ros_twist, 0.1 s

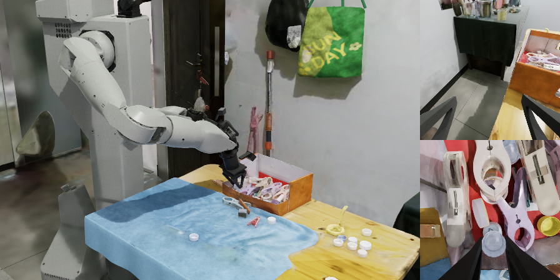R 550 -8 52, 18 23 -96, 80 -60 1, 30. L 450 248 155, 95 2 -32, 1 -100 -1, 89. Camera 1060 -1711 889, -32 88 -34, 94 35 0

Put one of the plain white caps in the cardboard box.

right_twist: {linear: {x: 0.000, y: 0.000, z: 0.000}, angular: {x: 0.03, y: 0.02, z: 0.00}}
right_gripper: {position: 0.042}
left_twist: {linear: {x: 0.000, y: 0.000, z: 0.000}, angular: {x: 0.00, y: 0.00, z: 0.00}}
left_gripper: {position: 0.089}
